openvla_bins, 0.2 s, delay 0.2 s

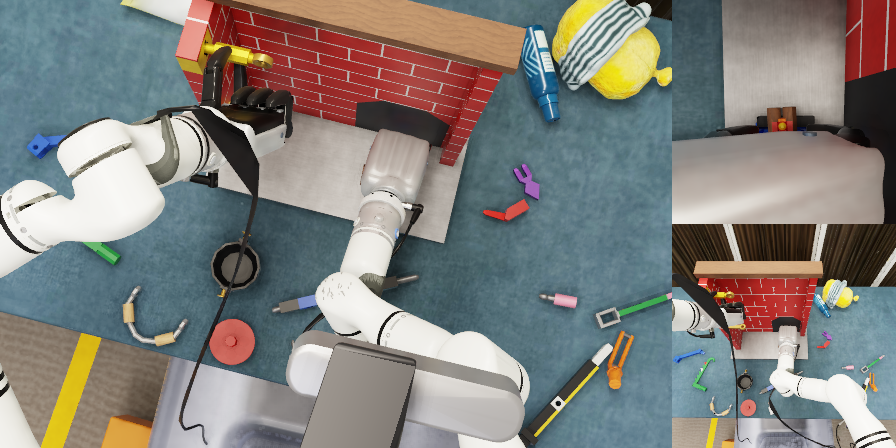R 60 -79 1332, -24 10 96, 25 -95 17, 44, tips -13 68 130, -12 133 136, -17 90 80, -35 89 75, -54 94 72. L -113 -184 981, -22 -92 34, 31 26 91, 19, tips 20 74 128, 23 117 134, 24 86 78, 40 87 71, 58 93 65. Camera 1360, 0 -18 -98

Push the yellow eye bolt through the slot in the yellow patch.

128 128 128 128 128 128 125 128 128 128 128 128 128 128 128 128 128 128 128 128 128 128 125 127 128 128 128 128 0 128 128 128 128 128 128 128 128 128 128 128 128 128 128 128
